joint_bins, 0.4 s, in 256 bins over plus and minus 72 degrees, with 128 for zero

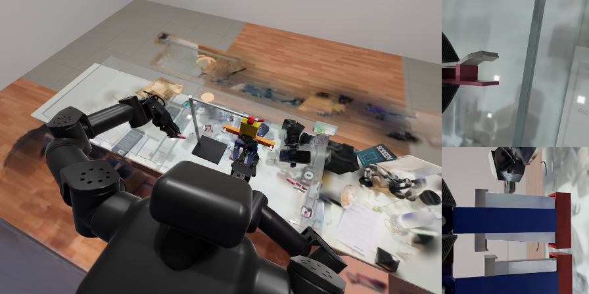R joints -25 -30 66 -128 128 -19 85, 436 -30 162, 94 -4 -33, 4 100 -1, 29. L joints -59 70 -73 -80 -160 -10 64, 453 397 40, 7 -41 -91, 98 18 -1, 20. Camera 22 -66 894, 46 21 -86, 41 -91 0

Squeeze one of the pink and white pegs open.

130 129 127 127 129 126 129 109 131 142 129 88 146 101 115 0
